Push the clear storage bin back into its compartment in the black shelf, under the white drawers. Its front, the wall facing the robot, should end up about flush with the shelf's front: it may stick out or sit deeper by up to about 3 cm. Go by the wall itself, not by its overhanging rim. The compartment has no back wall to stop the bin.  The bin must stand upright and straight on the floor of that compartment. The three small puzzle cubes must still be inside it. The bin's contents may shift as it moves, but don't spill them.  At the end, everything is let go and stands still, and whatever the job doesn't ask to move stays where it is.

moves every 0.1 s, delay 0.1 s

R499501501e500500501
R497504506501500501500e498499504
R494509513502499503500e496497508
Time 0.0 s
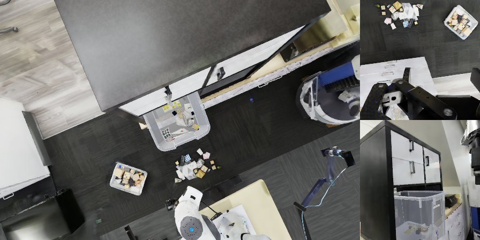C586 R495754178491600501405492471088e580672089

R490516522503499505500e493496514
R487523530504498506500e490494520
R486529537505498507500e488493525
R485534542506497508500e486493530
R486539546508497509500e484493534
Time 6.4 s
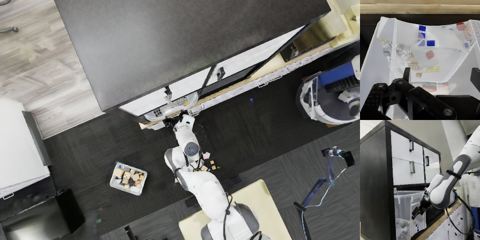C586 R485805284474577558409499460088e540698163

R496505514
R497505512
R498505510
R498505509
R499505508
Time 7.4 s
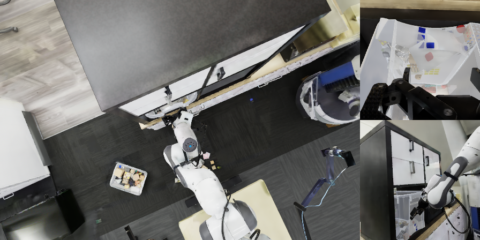C586 R483806288475578557409501458088e539700165

hold
hold
hold
R500498499
R500498499
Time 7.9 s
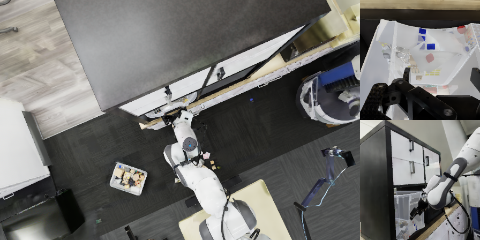C586 R484807288475578557409500459088e539700165

R504496490
R508493481
R514487468
R518482458
R519480454
R520475450
R520472449
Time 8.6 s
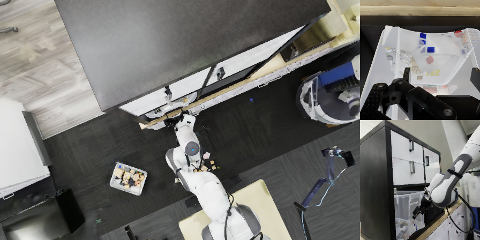C586 R487804282475579557409500459088e541695162

R518473454
R516475459
R513482468
R511489476
R509495483
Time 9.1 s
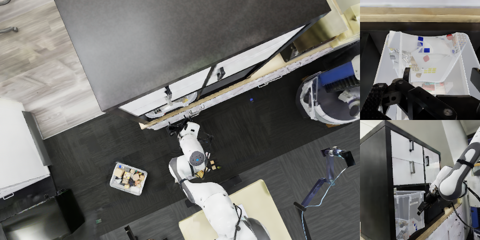C586 R490796272474579556409499459088e546687154

R507498487
R506498489
R504498491
R503497493
R502497496
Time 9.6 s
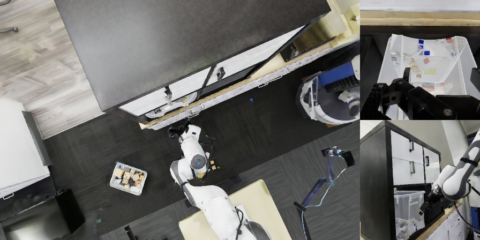C586 R492796269475579556409500459088e547685151

R501498499
hold
R499500502
R499501502
R499501502
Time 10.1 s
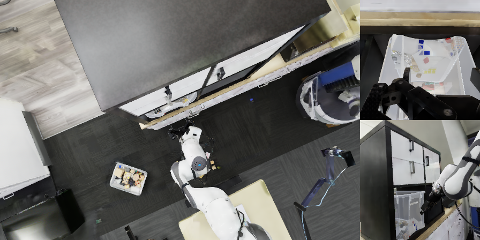C586 R493795268474578557409500459088e547684150

R499501502
R499501502
R499501502
R499501502
R499501502
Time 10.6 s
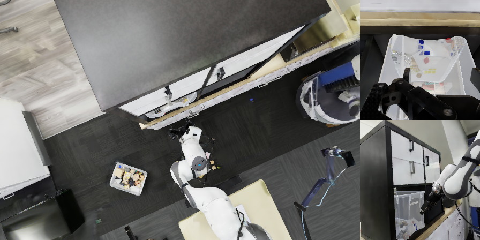C586 R493795268475578557409500459088e547684150

R498501502
R498501502
R498501502
R499501502
R499501502
R499501502
R499501502
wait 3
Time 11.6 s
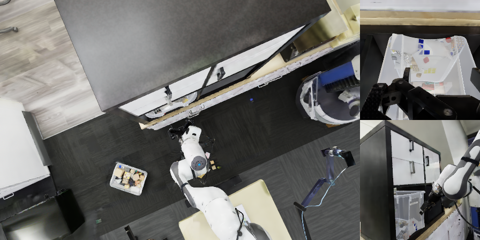C586 R492795269474578557409500459088e547684151

hold
hold
hold
hold
hold
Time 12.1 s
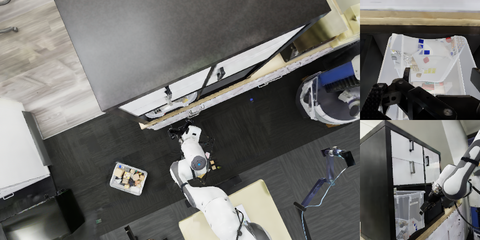C586 R492795269474578557409500459088e546684151

hold
hold
hold
hold
hold
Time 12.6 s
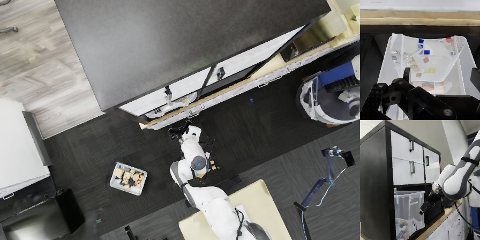C586 R492795269474578557409500459088e546684151

hold
hold
hold
hold
hold
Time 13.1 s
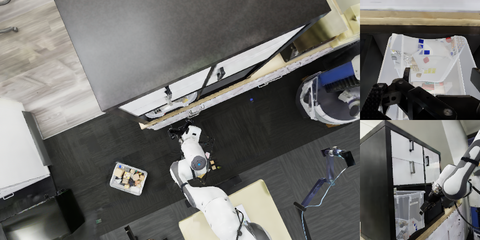C586 R492795269474578557409500459088e546684151

done
